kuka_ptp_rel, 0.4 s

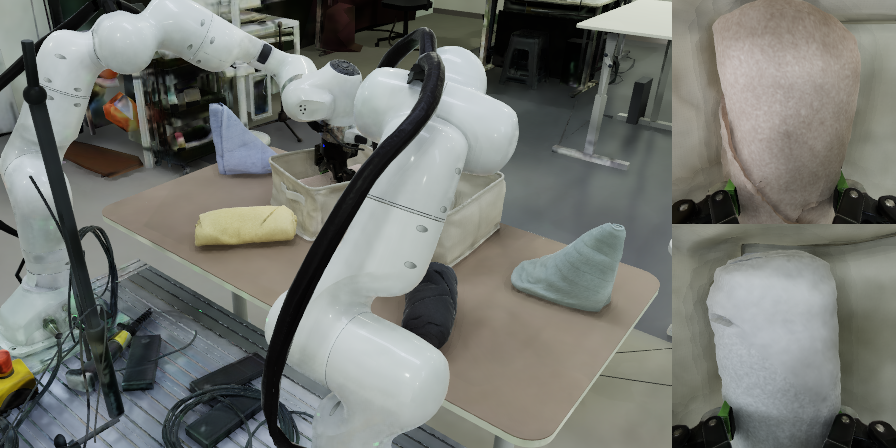R joints 1 30 27 -100 -6 139 30, 642 -86 47, 15 24 -96, -3 -97 -24, 69. L joints -17 25 -11 -99 23 122 -26, 609 153 43, 12 22 -97, -24 -94 -24, 69. Camera -498 -811 732, 67 57 -47, 65 -76 0

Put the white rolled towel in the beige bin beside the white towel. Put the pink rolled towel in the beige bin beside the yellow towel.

R: PTP_REL {A1 0.03, A2 0.06, A3 -0.01, A4 0.05, A5 -0.02, A6 -0.01, A7 0.01}
R: GRIP(86.8)
L: PTP_REL {A1 -0.02, A2 -0.08, A3 0.04, A4 0.00, A5 -0.10, A6 -0.16, A7 0.12}
L: GRIP(86.5)
